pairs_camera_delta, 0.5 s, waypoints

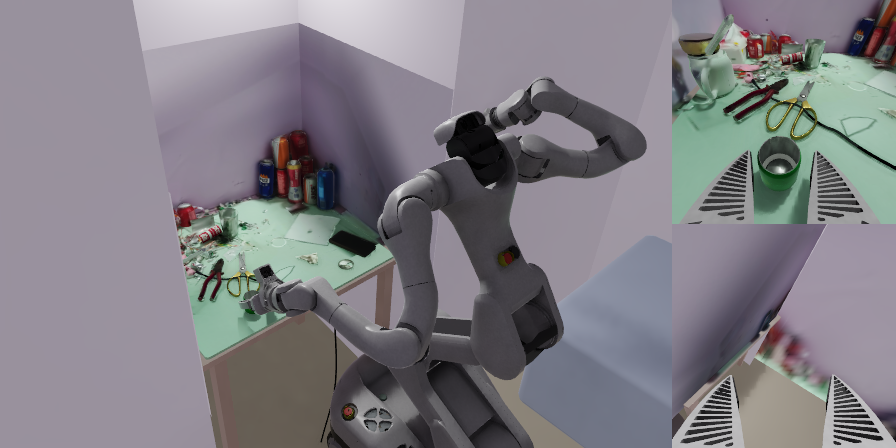R 357 -270 1945, -51 18 84, 43 -80 43, 119. L -247 228 1793, -42 13 90, 84 -32 44, 79. Camera 1244, 0 -83 -56

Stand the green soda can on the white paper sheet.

L: position x=-5 y=+3 z=+5 rotation rx=-0.6 ry=-0.5 rz=+0.6 grip=-6
